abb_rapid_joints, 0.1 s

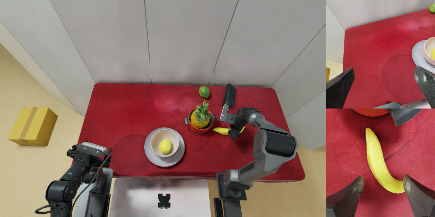R joints -10 94 -44 -4 34 -79, 284 -366 77, 17 -4 -98, 93 -33 18, 67. L joints 3 0 -27 -9 68 15, 100 271 256, 80 -12 -58, -21 -97 -10, 100. Camera -118 -4 962, 50 2 -87, 3 -100 0
T_ROB_R: MoveAbsJ [-10.0,93.5,-44.2,-3.6,33.7,-79.1], vmax, fine, tool0;
T_ROB_R: g_MoveTo 67.3;
T_ROB_L: MoveAbsJ [3.0,0.1,-27.1,-9.2,67.5,14.7], vmax, fine, tool0;
T_ROB_L: g_MoveTo 99.8;

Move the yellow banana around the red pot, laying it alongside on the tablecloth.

T_ROB_R: MoveAbsJ [-8.8,93.0,-42.6,-3.9,33.0,-79.8], vmax, fine, tool0;
T_ROB_R: g_MoveTo 66.3;
